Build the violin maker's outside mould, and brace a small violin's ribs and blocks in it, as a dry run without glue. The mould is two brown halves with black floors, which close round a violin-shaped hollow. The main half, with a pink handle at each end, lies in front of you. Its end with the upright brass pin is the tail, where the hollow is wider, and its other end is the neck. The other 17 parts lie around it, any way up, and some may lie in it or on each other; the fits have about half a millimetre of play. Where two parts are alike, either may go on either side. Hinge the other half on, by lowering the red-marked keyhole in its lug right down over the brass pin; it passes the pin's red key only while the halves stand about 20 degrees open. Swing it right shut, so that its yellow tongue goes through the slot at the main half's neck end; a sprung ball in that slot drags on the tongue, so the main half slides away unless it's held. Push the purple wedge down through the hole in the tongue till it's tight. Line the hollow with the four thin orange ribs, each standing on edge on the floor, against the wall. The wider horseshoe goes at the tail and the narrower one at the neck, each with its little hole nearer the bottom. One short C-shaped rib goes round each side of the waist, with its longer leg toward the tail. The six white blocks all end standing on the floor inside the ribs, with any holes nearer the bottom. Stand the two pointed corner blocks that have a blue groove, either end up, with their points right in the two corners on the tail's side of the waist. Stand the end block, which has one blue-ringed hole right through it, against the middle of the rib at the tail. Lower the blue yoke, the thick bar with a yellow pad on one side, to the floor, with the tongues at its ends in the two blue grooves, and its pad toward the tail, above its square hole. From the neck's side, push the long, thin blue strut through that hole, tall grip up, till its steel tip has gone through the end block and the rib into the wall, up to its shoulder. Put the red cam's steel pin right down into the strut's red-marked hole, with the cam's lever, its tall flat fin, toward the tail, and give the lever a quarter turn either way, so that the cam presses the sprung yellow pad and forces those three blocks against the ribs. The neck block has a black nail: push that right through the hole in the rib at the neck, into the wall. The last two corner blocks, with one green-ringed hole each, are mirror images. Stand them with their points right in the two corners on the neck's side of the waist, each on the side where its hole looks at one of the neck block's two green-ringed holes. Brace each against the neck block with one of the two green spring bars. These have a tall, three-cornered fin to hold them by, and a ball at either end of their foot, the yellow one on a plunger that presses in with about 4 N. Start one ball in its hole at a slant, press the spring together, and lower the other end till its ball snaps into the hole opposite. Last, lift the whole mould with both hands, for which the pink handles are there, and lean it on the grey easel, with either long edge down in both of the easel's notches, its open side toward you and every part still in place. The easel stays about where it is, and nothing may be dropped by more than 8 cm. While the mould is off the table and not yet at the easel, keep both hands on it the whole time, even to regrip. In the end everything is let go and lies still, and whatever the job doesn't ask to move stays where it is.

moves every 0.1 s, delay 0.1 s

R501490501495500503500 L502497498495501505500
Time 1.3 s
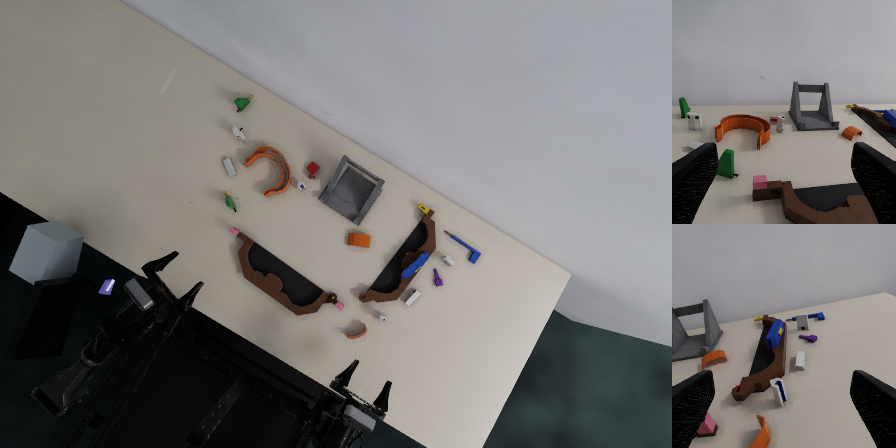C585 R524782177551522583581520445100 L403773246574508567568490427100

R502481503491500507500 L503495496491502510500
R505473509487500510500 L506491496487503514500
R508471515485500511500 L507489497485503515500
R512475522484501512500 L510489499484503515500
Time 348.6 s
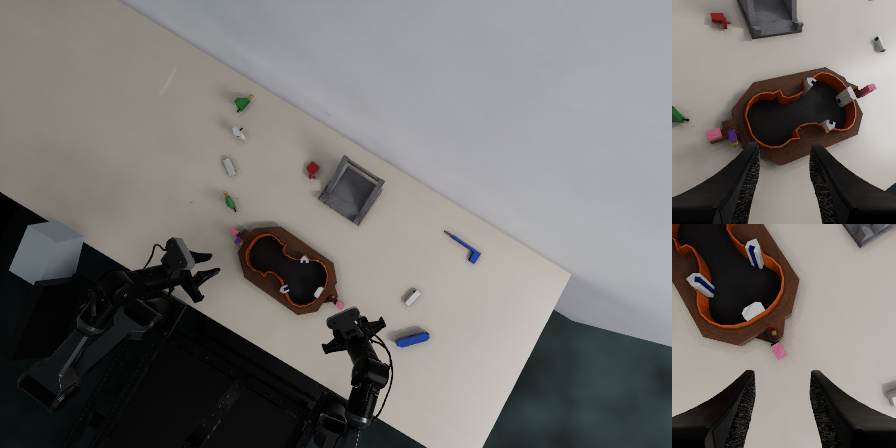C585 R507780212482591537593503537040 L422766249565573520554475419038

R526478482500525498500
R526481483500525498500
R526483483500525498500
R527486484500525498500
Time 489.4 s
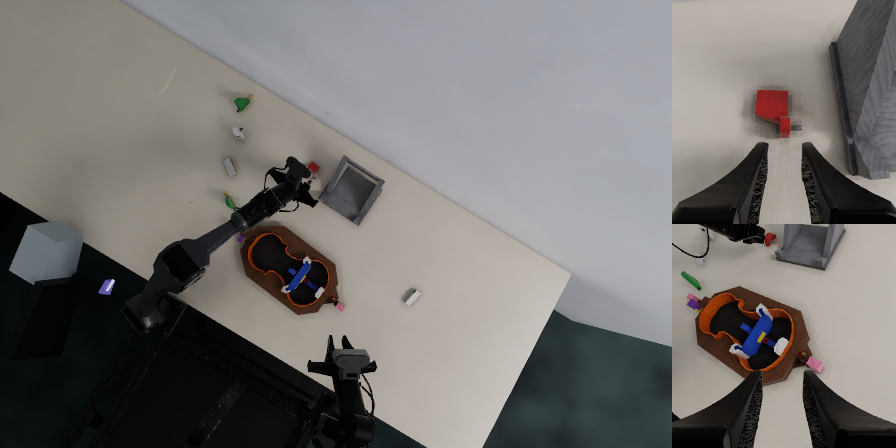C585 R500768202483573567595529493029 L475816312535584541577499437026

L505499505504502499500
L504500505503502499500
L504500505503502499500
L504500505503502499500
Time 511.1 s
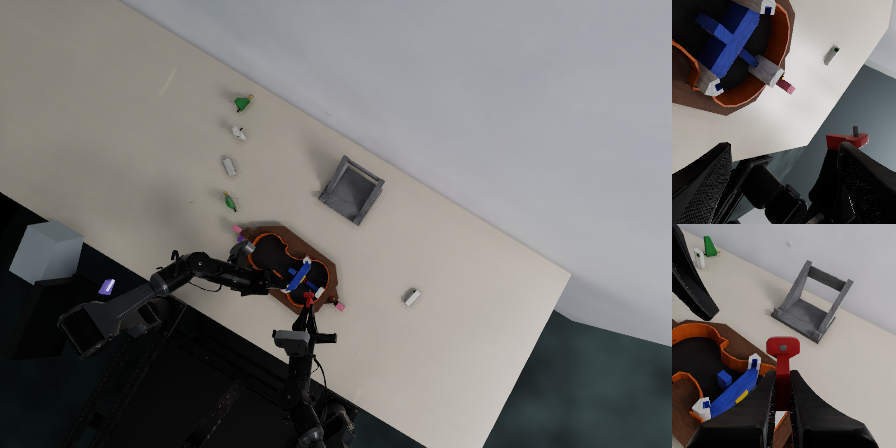C585 R482777221511545588598479498009 L458785232575560473566427519079

R515490488491507489493 L494504506525511495500
R519497490486507487493 L495503506525511495500
R519503490482506488493 L495502507525511495500
R515509492480503489493 L494503507525512495500
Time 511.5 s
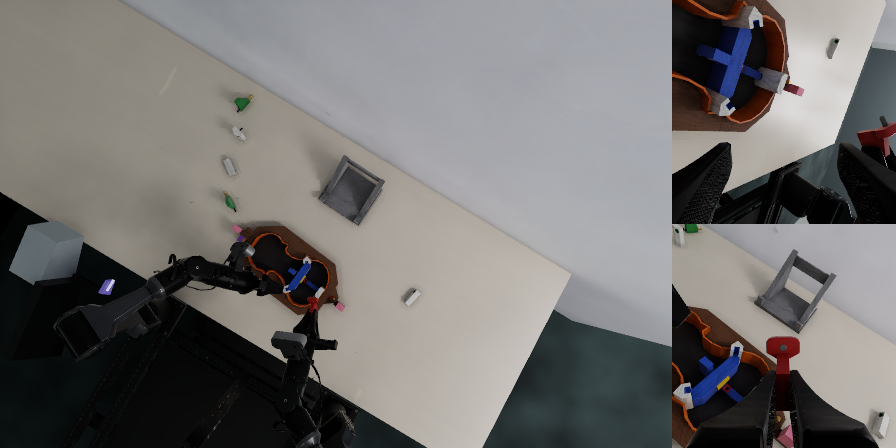C585 R485774217522552583594467495009 L456787232574562476563422492079

R513513493479502489493 L494504507525512495500
R510515494478499491493 L494504506525512496500
R508516495477498492493 L495504506525512496500
R504516496477496494493 L495503507524511496500
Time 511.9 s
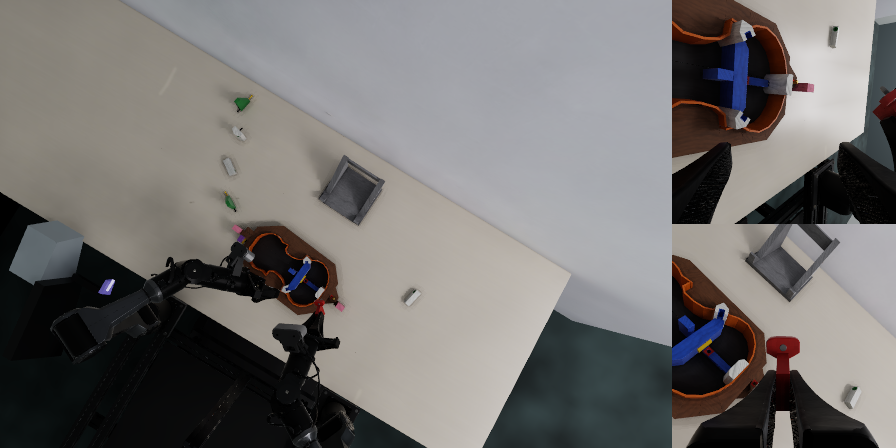C585 R489777216530566569590456503009 L454789232574564479556425465080

R501517496477494496493 L494503507524512496500
R498517497478492498493 L494503507524512496500
R497516499479491500493 L495503507524512496500
R495516501480489502493 L495503507524512497500
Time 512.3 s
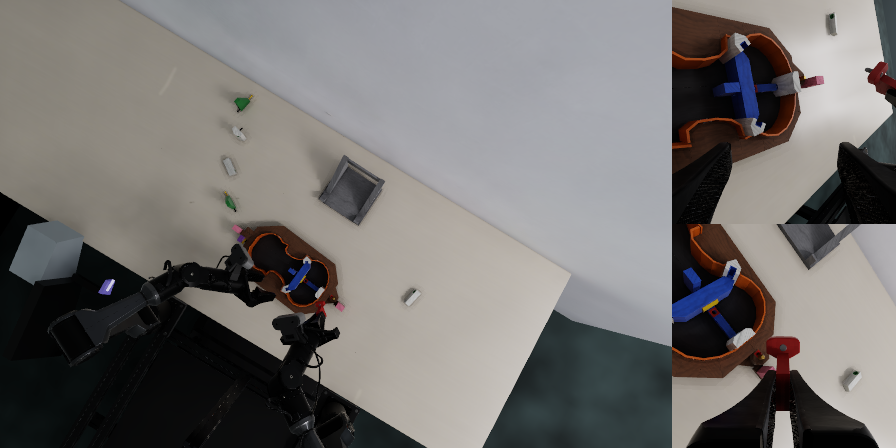C585 R489782215530580552587454520009 L452791232573566483546434440080

R493516503481488503493 L495504507524512497500
R491515505482486505493 L495504507524512497500
R489515507483485507493 L494504507524512498500
R489514510485484509493 L494504507524512498500
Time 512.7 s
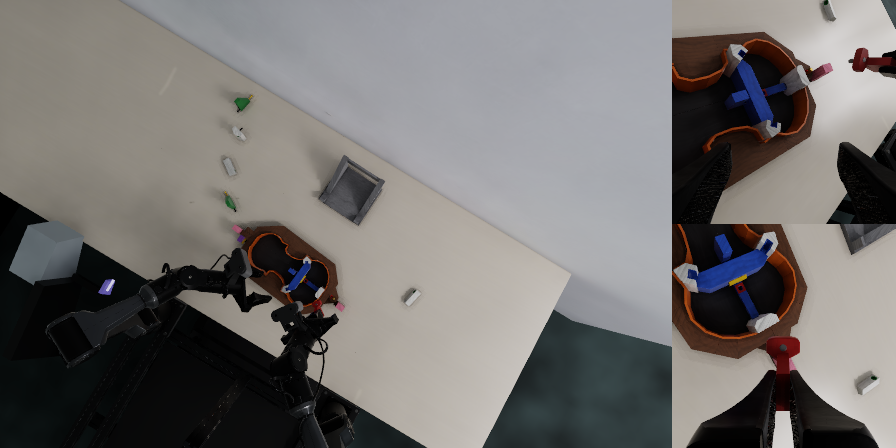C585 R487787216522591536583463541009 L450793233573568487533449421080

R488514513487484510493 L494504507523512498500
R489515517490483511493 L494505507523512499500
R489515519492482513493 L495505507523512499500
R491518524494482514493 L495506507523513500500
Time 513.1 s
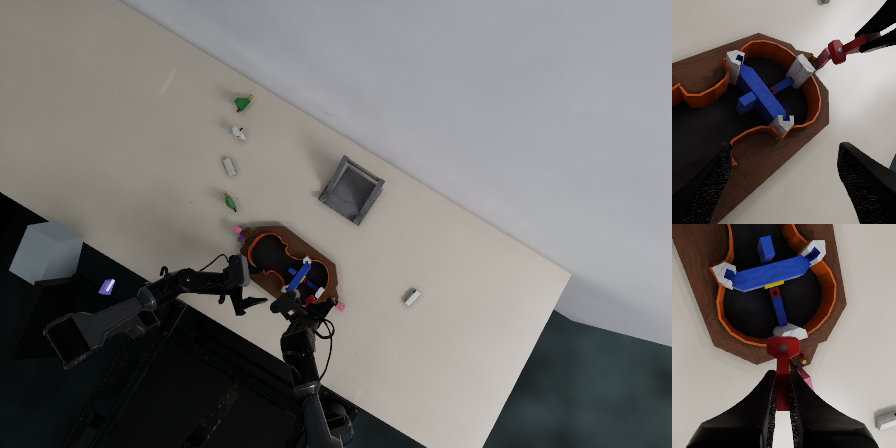C585 R483793219507597523577480561009 L448796233572569491519468407080

R491519528497482515493 L495507507523513500500
R495522528500485514493 L497508507521511500500
R498522525503489511493 L498508506517508500500
R500520521504493509493 L500508506513505501500
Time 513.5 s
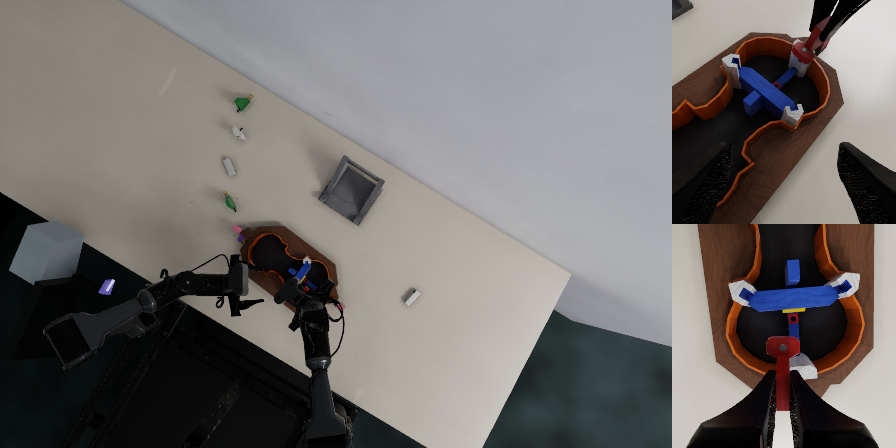C585 R481801226488598515565496576009 L446799233571571495504489401080

R501516518504495507493 L500507506510504501500
R501510513503498505493 L499506507507502501500
R502509509503499503493 L499505506505500501500
R502507507503501502493 L499503506503499501500
